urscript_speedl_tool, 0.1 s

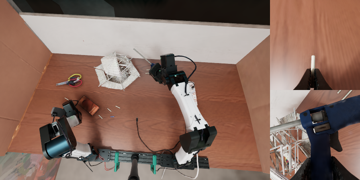R 101 651 403, -36 74 57, 64 64 -42, 23. L -499 876 191, -81 57 14, 14 -4 99, 3. Camera 914, 0 92 40, 100 0 0

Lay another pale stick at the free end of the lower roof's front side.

speedl(in_tool([0.000, 0.000, 0.000, 0.00, 0.00, 0.00]), a=5) # right
rq_move(255) # right
speedl(in_tool([0.016, 0.124, -0.139, -0.53, 0.00, 0.35]), a=5) # left
rq_move(255) # left
